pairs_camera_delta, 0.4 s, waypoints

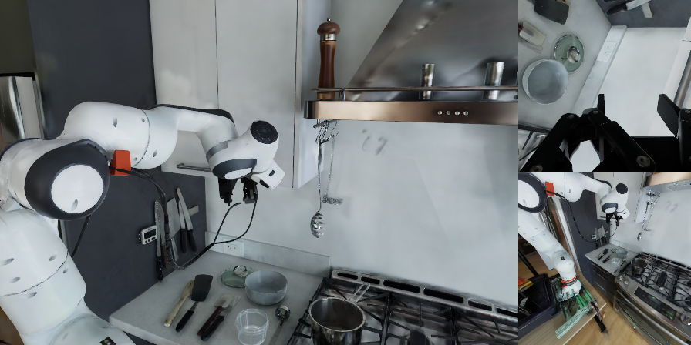R -46 58 1084, -18 45 87, -14 -89 43, 61. Camera 823, 0 -97 -23

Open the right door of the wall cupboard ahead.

position x=-34 y=-63 z=+71 rotation rx=+18.9 ry=+15.6 rz=+13.6 grip=-6
